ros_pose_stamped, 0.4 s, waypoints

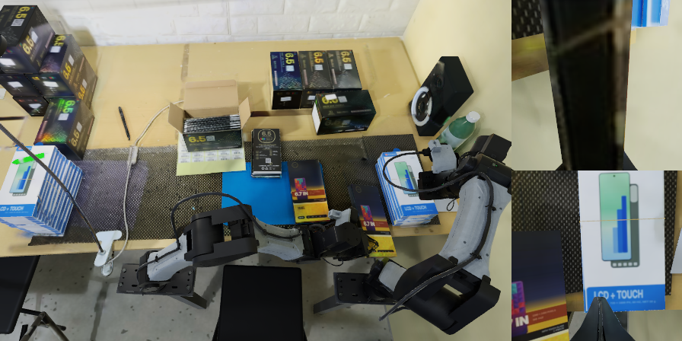R 233 -397 189, 39 5 -92, 12 -99 -1, 0. L 107 -291 64, 17 -88 -45, 3 -45 89, 14. Camera -125 24 917, 47 1 -88, 4 -100 0
right_pose: {position: {x: 0.2329, y: -0.3967, z: 0.1891}, orientation: {x: -0.978, y: -0.057, z: -0.201, w: 0.015}}
right_gripper: {position: 0.0000}
left_pose: {position: {x: 0.1070, y: -0.2913, z: 0.0637}, orientation: {x: 0.850, y: 0.059, z: 0.064, w: 0.520}}
left_gripper: {position: 0.0137}

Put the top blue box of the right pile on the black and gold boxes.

left_pose: {position: {x: 0.1177, y: -0.2608, z: 0.1470}, orientation: {x: 0.845, y: 0.060, z: 0.062, w: 0.528}}
left_gripper: {position: 0.0000}
